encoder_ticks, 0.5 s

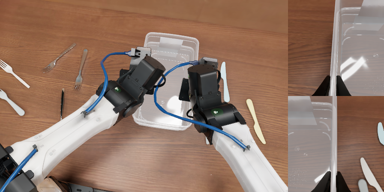R joints 25 92 63 -20 15 18, 409 -118 152, 68 1 -73, 1 -100 -1, 8. L joints -33 100 72 -25 -24 -28, 410 59 152, 69 3 -73, 4 -100 0, 8. Camera 141 3 754, 30 5 -95, 17 -99 0
2331,3097,2762,1825,2222,2252,8,1674,3185,2863,1768,1780,1735,8

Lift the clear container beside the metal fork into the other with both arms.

2331,3100,2759,1826,2227,2243,32,1672,3186,2858,1772,1780,1743,32
